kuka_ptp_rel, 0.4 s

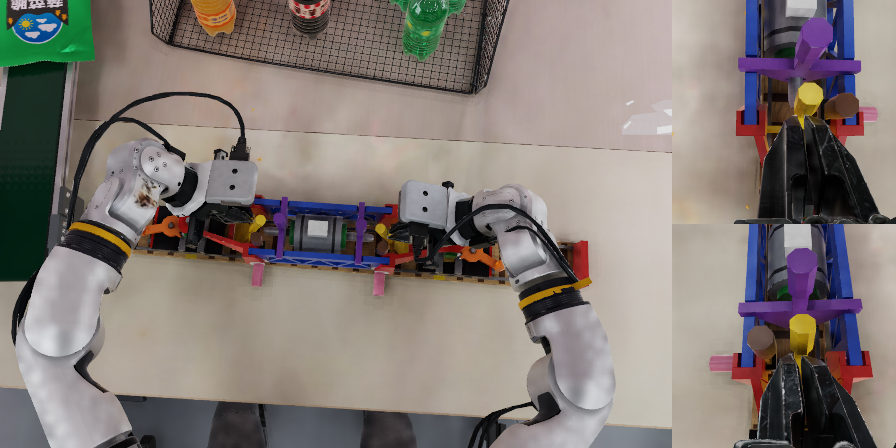R joints -67 -55 60 29 40 8 73, 334 -101 88, -1 70 -72, 100 -5 -7, 2. L joints -89 49 -90 41 -49 7 -75, 348 96 99, -7 -57 -82, -100 3 7, 2. Camera 139 -29 850, 26 1 -97, 3 -100 0

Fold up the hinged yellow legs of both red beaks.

R: PTP_REL {A1 0.12, A2 -2.15, A3 -0.30, A4 1.57, A5 0.66, A6 -2.68, A7 2.64}
R: GRIP(1.5)
L: PTP_REL {A1 0.02, A2 1.58, A3 -0.16, A4 2.52, A5 0.13, A6 -3.05, A7 -3.25}
L: GRIP(1.4)
